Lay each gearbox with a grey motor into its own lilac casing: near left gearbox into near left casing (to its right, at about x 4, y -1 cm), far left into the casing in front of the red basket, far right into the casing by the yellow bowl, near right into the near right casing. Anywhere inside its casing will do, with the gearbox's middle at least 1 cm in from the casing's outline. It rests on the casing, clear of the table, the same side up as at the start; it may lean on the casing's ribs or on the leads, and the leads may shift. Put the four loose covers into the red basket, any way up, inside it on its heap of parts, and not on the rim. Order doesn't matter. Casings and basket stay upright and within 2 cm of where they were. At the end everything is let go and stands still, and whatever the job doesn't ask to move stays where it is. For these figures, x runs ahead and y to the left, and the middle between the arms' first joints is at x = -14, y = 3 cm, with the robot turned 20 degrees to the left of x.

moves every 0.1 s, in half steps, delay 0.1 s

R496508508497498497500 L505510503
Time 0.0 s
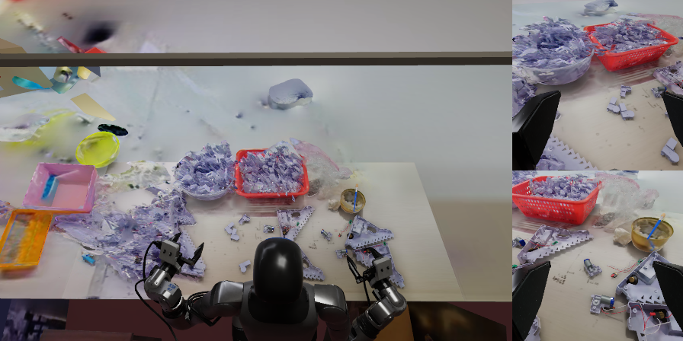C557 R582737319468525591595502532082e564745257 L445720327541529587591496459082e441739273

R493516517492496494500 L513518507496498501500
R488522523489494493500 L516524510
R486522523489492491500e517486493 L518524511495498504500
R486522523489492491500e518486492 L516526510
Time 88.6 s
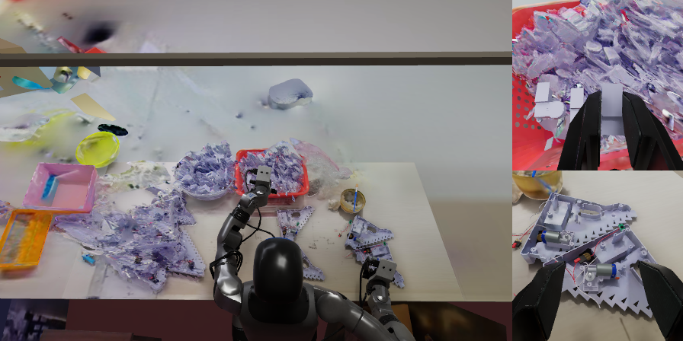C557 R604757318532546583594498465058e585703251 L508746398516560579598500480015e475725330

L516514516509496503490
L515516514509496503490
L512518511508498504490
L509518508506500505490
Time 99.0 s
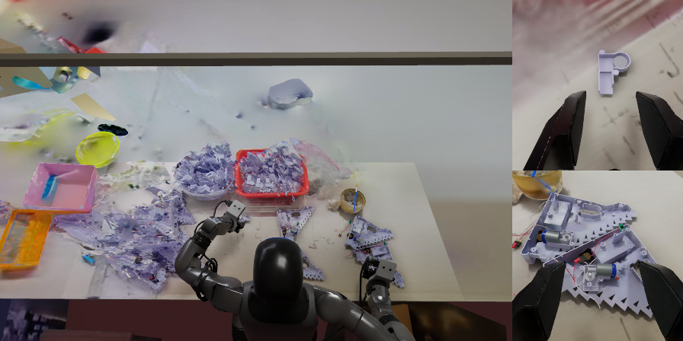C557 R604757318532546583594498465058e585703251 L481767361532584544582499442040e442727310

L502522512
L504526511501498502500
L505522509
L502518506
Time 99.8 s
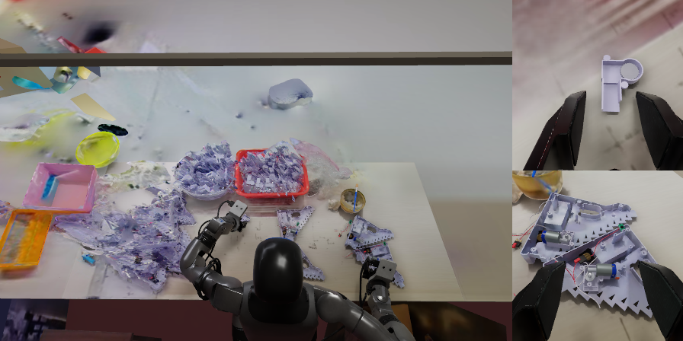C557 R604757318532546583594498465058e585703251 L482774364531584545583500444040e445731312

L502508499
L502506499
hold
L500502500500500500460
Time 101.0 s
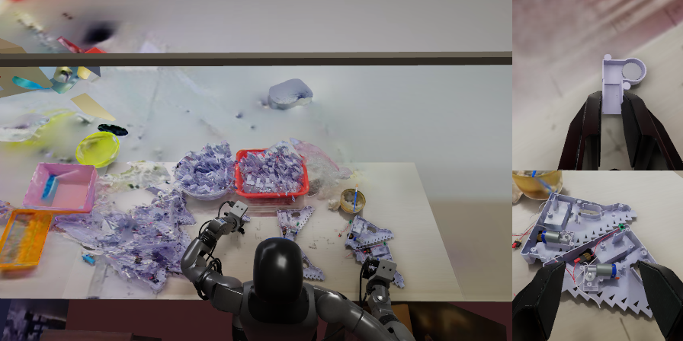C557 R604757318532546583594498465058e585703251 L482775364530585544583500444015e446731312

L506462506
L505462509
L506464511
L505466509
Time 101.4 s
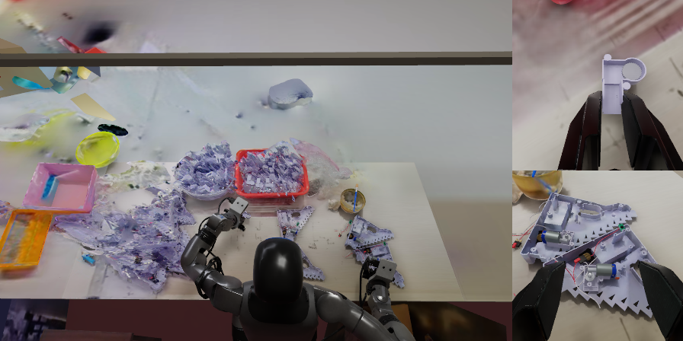C557 R604757318532546583594498465058e585703251 L483769366530585544583500444015e446729314

L502478508
L503488503
L503494501
L503494501
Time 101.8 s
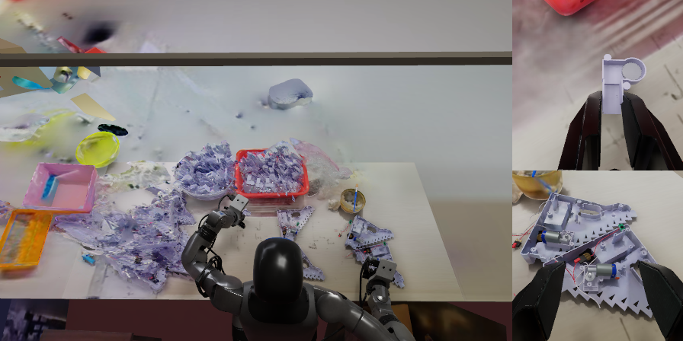C557 R604757318532546583594498465058e585703251 L483766367530585544583500444015e446727315

L503494503
L503494503
L503496501
hold
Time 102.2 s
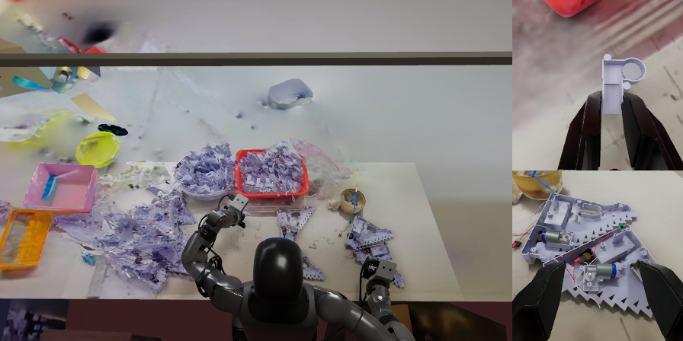C557 R604757318532546583594498465058e585703251 L483766367530585544583500444015e447727316

hold
hold
hold
L500488500502500499490
L501476502504498499490
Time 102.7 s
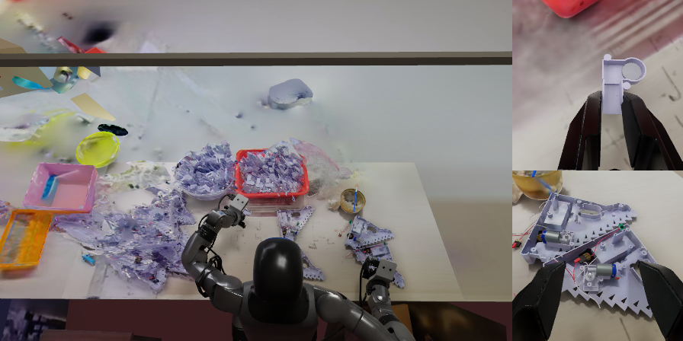C557 R604757318532546583594498465058e585703251 L483765367530584544583499444015e447727316

L501466502504496499490
L501464502504496499490
L500464500504496499490
L502476499
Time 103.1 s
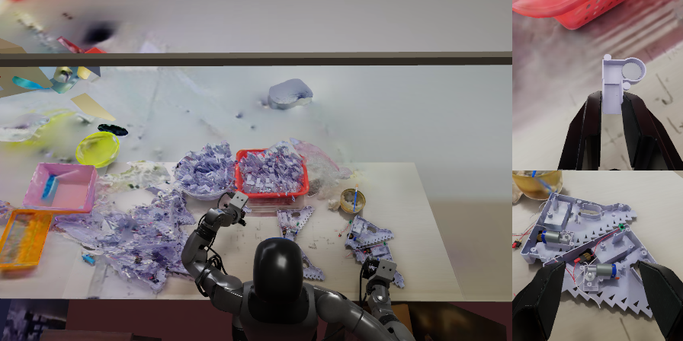C557 R604757318532546583594498465058e585703251 L483760367530583547584500446015e447726316

L505476503504496499490
L506474506506494498490
L511470507506494498490e501486508
L514474510506494498490e504486511
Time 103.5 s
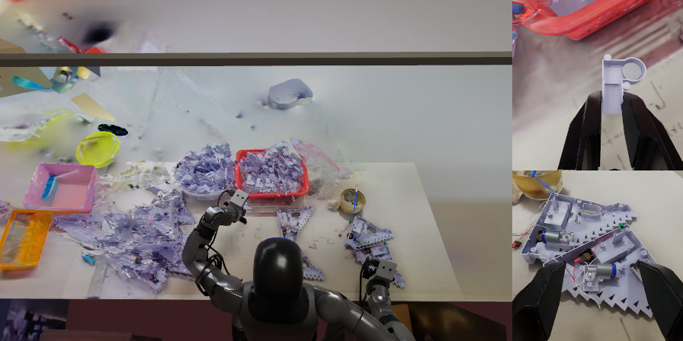C557 R604757318532546583594498465058e585703251 L484755368529581551586501448015e447725317

L519478513504494499490
L518488511503494497490
L517490515503494497490
L519492519506492498490
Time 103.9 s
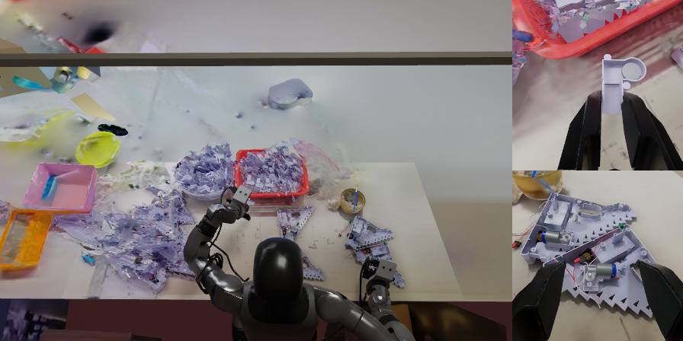C557 R604757318532546583594498465058e585703251 L488751371529579555587502451015e449724319

L524492522506492498490
L517496515504492499490
L517498515504492499490
L518498517506492498490
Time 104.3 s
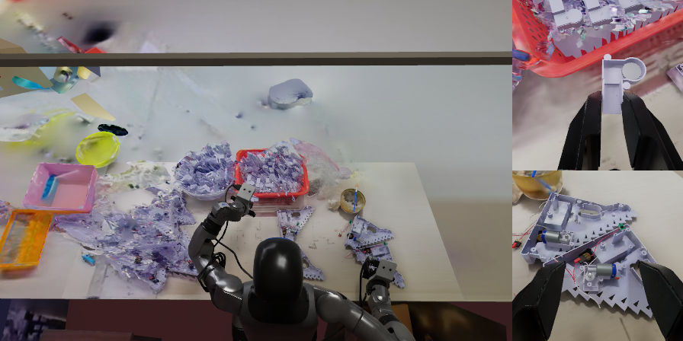C557 R604757318532546583594498465058e585703251 L491750374527576558589503455015e452725322

L524498522508492498490
L521498525510490497490e531518511
L521496527510490499490e535520512
L517494526510488499490
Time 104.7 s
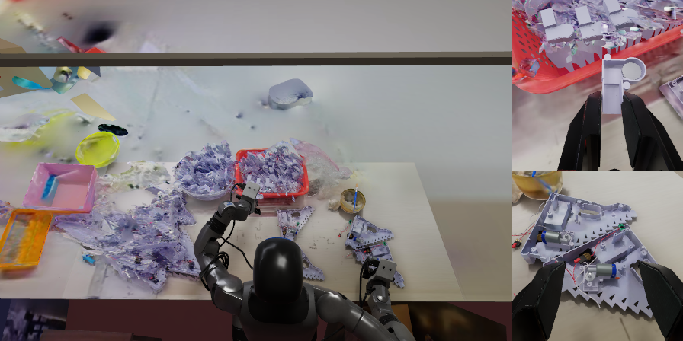C557 R604757318532546583594498465058e585703251 L497750376528573562591501458015e456727323

L509496522507490502490
L514496523508490499490
L519496526508492499490
L523498526509492501490
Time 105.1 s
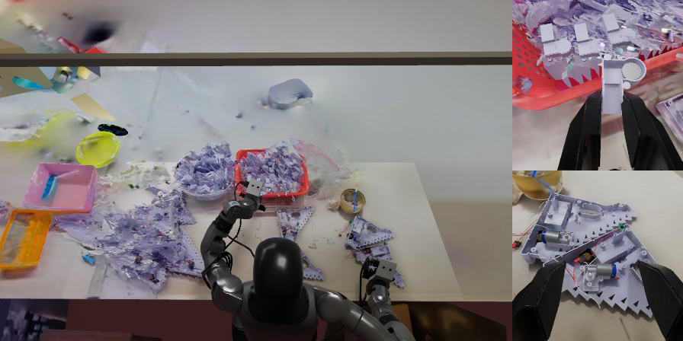C557 R604757318532546583594498465058e585703251 L500749380525571566593501463015e461729325

L521496527509490501490
L522496524511490501490
L522496524510490499490
L522496524511490501490
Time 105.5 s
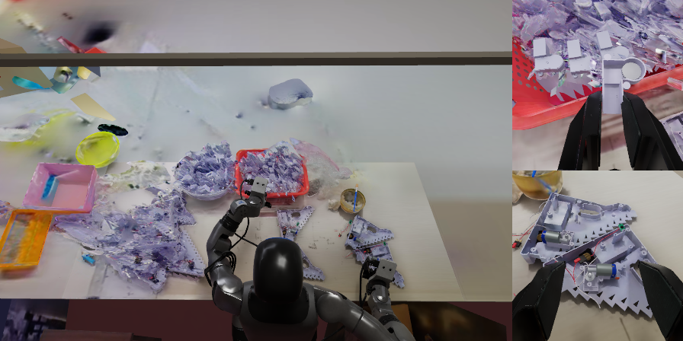C557 R604757318532546583594498465058e585703251 L505749384523567570595501468015e465729326

L517496520509494501490
L517496520509494501490
L519494521509494501490
L528494523508494499490
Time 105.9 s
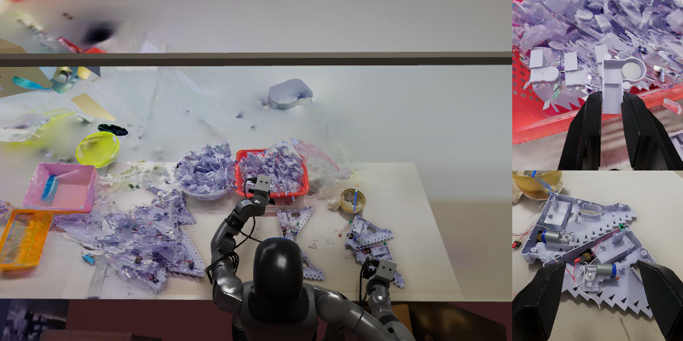C557 R604757318532546583594498465058e585703251 L508749387520564574596502473015e469729327

L523496526509494501490
L525496526509494501490
L523496526509494501490
L521496521509494501490
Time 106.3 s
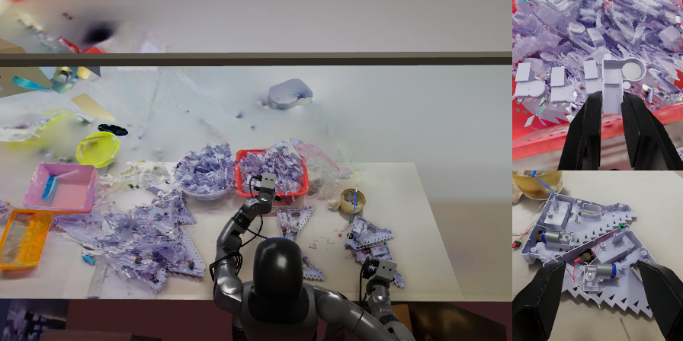C557 R604757318532546583594498465058e585703251 L513748391518562577597501477015e474728328

L521498521509494501490
L522498522509494501490
L527500525509496501490
L518500524509496503490
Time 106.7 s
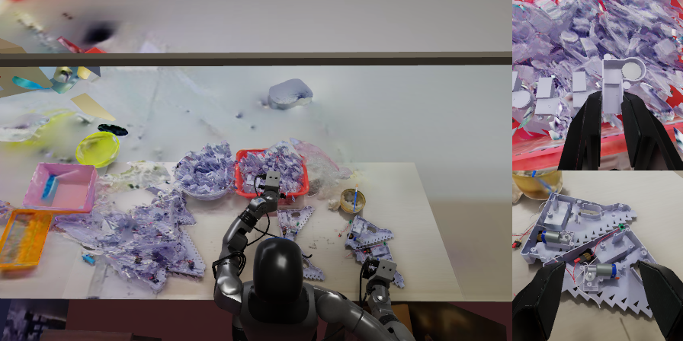C557 R604757318532546583594498465058e585703251 L517749394516559579598500481015e479727329

L515506522509496503490
L515510522509498503490
L516508518508498504490
L509508516506500505490
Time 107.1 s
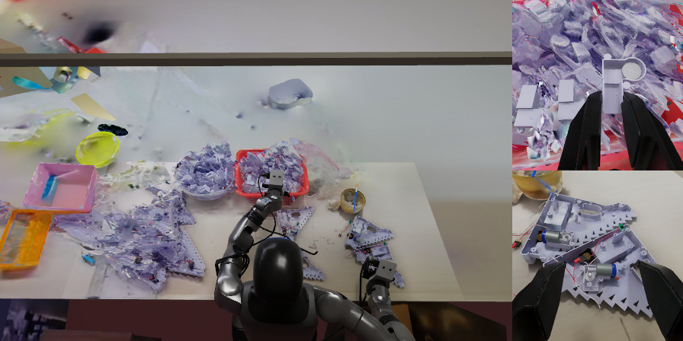C557 R604757318532546583594498465058e585703251 L520751398514557581599499483015e484726329

L506508513506500505490
L505510509506502505490
L504506507506502506490
L504502507506502506490
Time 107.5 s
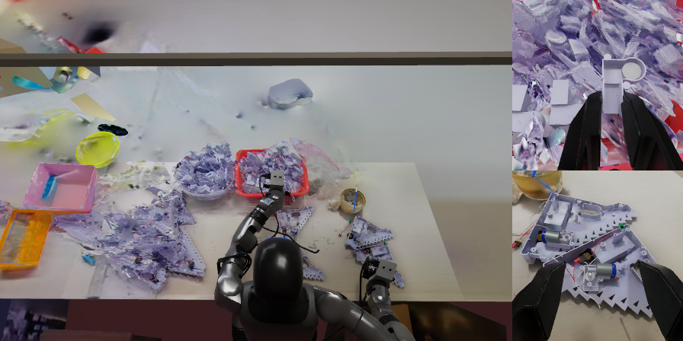C557 R604757318532546583594498465058e585703251 L520754399513557581599499485015e487725329

L506500505506502506490
L506494505506504505518
L506490505506504505518
L505492503506504505513
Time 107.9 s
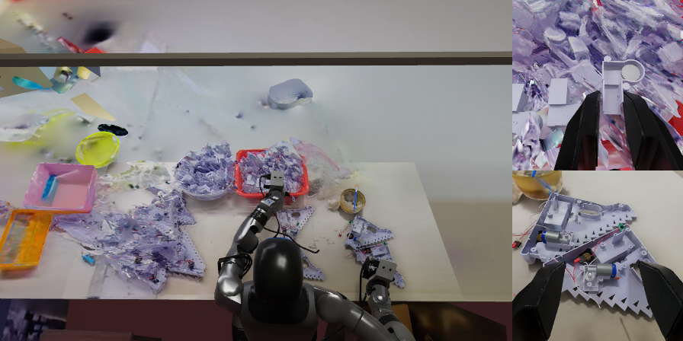C557 R604757318532546583594498465058e585703251 L520756399513557581599499485024e488725329

L505490503506504505500
L507490502506504505500
L504494501504502505500
L503494501
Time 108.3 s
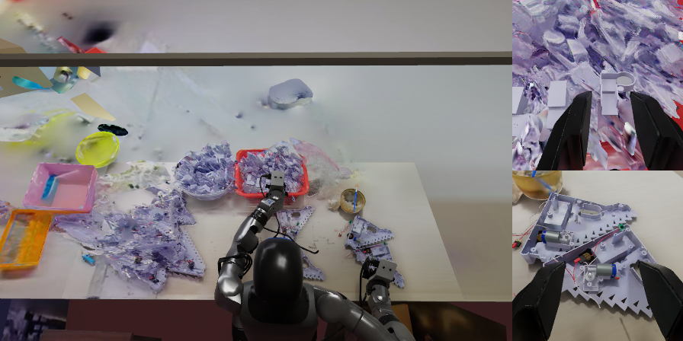C557 R604757318532546583594498465058e585703251 L521755400513556582599501484031e488725329

L501486497
L498476494
L499468492
L503478491
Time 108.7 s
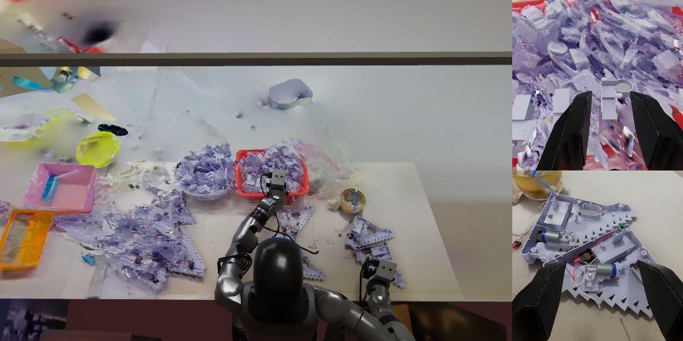C557 R604757318532546583594498465058e585703251 L521752400512554583599503483031e487724329

L503480489
L500474487
L500470485
L501470483
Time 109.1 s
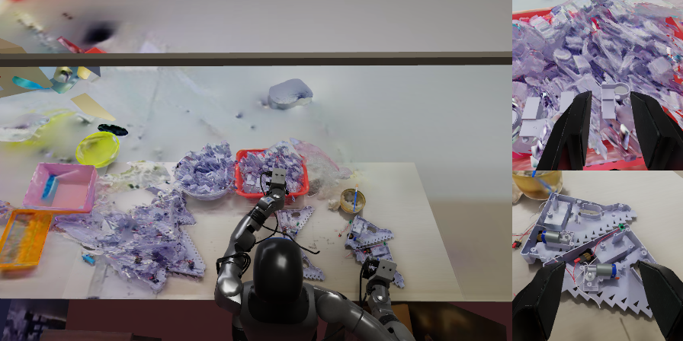C557 R604757318532546583594498465058e585703251 L521747398512554583599504483031e485724329

L501472483
L499472484
L500476485e499506498
L499484492e503506497
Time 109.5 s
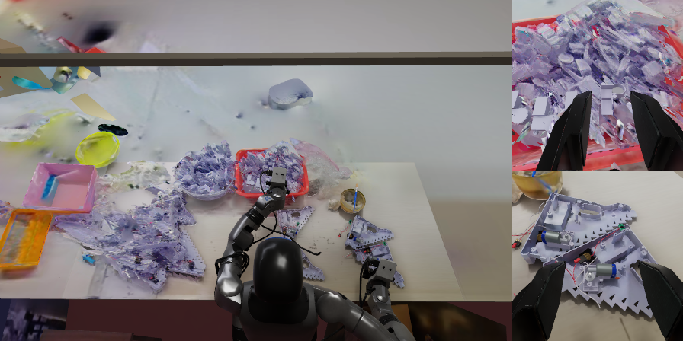C557 R604757318532546583594498465058e585703251 L521742396512555583599503483031e484724330

L497494497
L494502500
L497504499
L497504499
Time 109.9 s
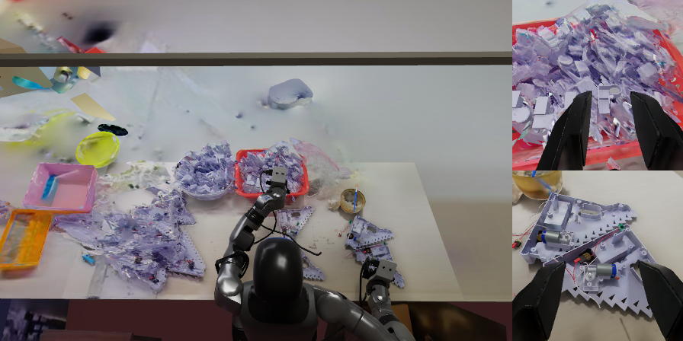C557 R604757318532546583594498465058e585703251 L521740395513555583598502483031e484724330

hold
hold
hold
hold
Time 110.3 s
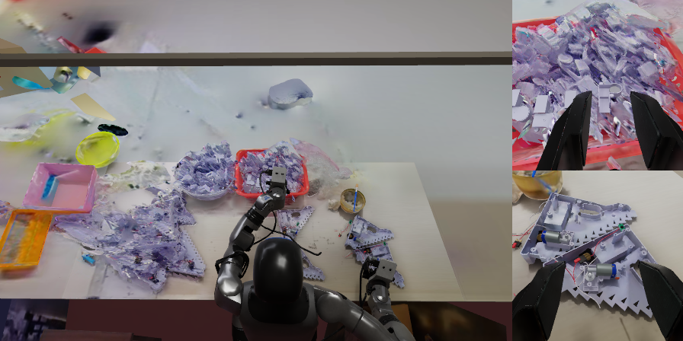C557 R604757318532546583594498465058e585703251 L521741395513555582599502483031e484724330

hold
hold
hold
hold
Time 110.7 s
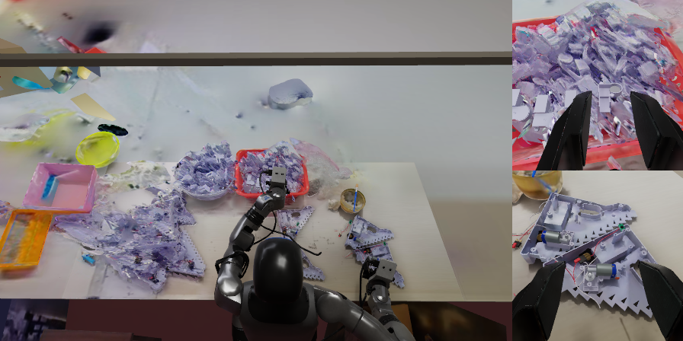C557 R604757318532546583594498465058e585703251 L521741395513555582599502483031e484724330

hold
hold
hold
hold
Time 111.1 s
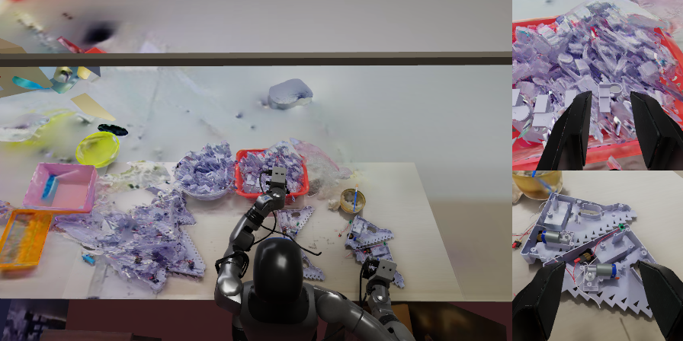C557 R604757318532546583594498465058e585703251 L521741395513555582599502483031e484724330

done
